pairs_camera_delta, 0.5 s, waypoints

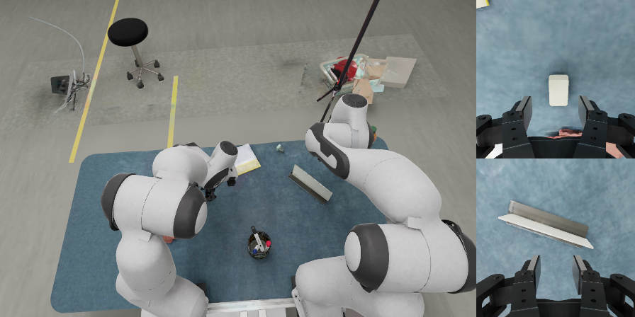R 336 4 1086, 2 52 86, 91 35 -23, 32. L -143 149 1227, -34 57 75, 26 82 -50, 46. Camera 1192, -2 -52 -85

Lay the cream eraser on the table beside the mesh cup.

R: rotation rx=+0.1 ry=+0.0 rz=+0.0 grip=+1 | L: position x=-11 y=+20 z=+18 rotation rx=-0.3 ry=-0.1 rz=+0.1 grip=+1
